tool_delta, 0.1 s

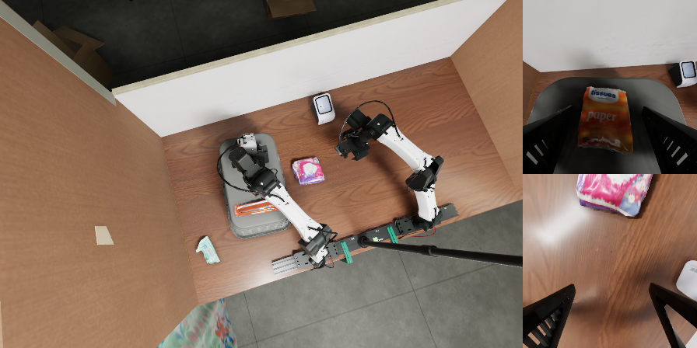R 400 1062 361, -13 99 -7, -49 0 87, 92. L -50 890 302, -14 66 73, 98 0 19, 91. Camera 1190, 0 97 22, 100 0 0

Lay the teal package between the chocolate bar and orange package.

R500500500500500500501 L512500490500500500501
